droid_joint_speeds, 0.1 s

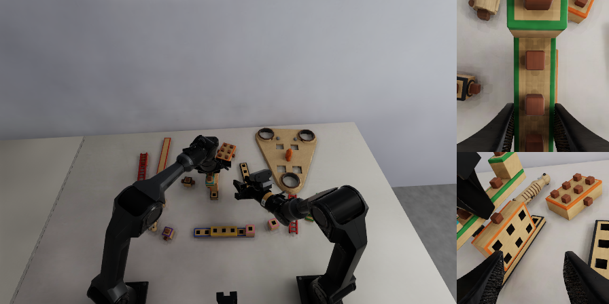R joints 25 108 -31 -16 -49 25, 371 -81 106, 73 58 -36, 48 -81 -34, 50. L joints -36 127 -107 8 64 -37, 419 39 117, 27 -1 -96, -4 -100 0, 31. Camera -96 -35 887, 62 0 -79, -3 -100 -3

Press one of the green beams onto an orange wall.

[0.04, 0.04, 0.03, -0.04, -0.18, 0.07, 0.50, 0.00, 0.00, 0.01, 0.00, 0.00, 0.00, 1.00]
